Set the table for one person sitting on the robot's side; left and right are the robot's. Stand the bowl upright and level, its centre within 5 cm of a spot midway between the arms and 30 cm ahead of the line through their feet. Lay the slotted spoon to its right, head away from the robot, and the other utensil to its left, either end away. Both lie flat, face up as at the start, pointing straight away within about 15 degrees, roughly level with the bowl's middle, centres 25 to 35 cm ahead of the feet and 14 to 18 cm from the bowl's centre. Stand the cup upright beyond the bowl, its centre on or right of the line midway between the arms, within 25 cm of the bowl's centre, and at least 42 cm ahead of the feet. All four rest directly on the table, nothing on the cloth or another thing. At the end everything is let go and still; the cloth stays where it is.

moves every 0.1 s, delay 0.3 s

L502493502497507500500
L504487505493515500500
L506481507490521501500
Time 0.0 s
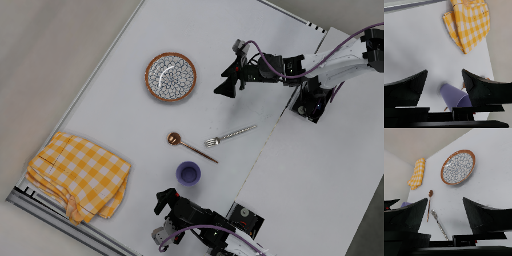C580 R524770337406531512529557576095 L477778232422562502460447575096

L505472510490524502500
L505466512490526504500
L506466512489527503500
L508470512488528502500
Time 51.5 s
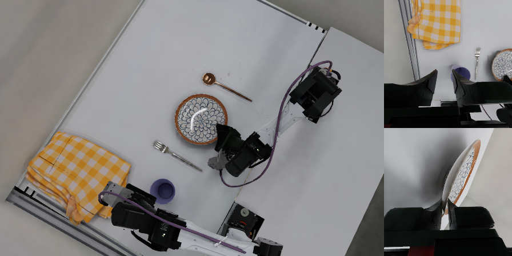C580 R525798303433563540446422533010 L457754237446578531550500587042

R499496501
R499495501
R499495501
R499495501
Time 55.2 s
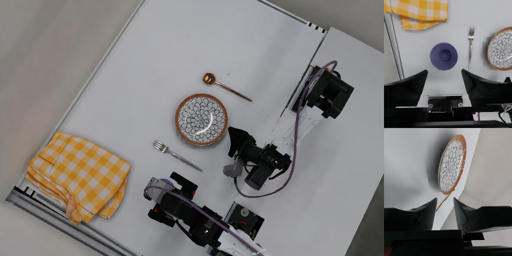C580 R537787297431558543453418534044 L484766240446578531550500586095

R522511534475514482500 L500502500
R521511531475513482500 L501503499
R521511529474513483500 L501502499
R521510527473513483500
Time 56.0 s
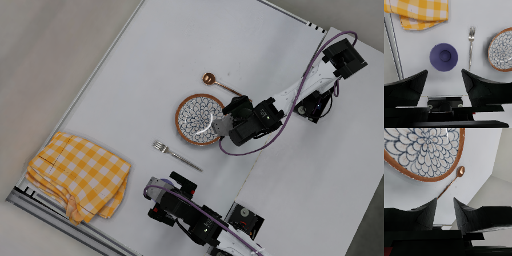C580 R539782322455580539465444575044 L483767240446578531550500587095

R521507518471509485500
R521506517470508486500
R519503515470508488500
R515499511470507490500
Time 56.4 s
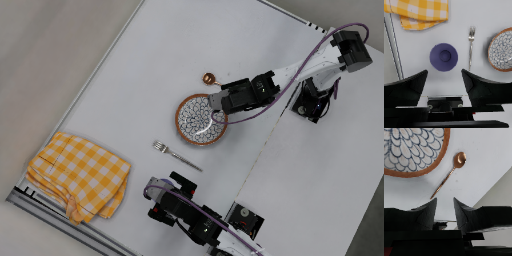C580 R542782334467590529477462590044 L483767240446578531550500587095

R510496500474503494500
R505493496478499497500
R504494494482497498500
R504495495484496499500
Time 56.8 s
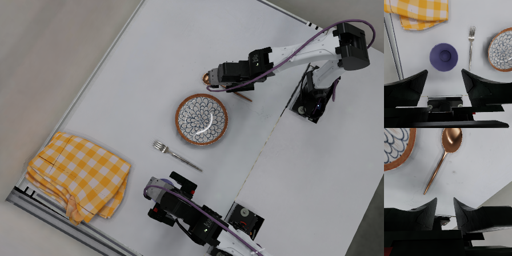C580 R547783347482597515492483598044 L483767240446578531550500587095

R502495497485497500500
R501496496486497500500
R500495494486497501500
R499495493487497501500
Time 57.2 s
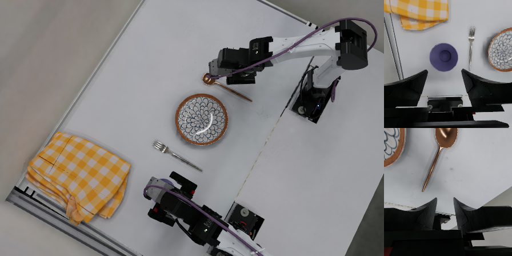C580 R548783350485598510493489599044 L483767240446578531550500587095

R500495493487497501500
R500496493487497501500
R499496490488496501500
R498497488488496501500
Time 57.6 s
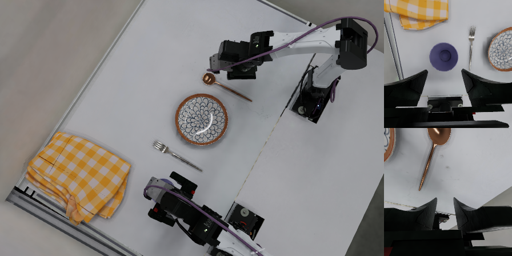C580 R549782353485599508494491599044 L484767240446579531550500587095

R497497485488496501500
R497497485488497502500
R497498485488497502500
R498498485489497501500
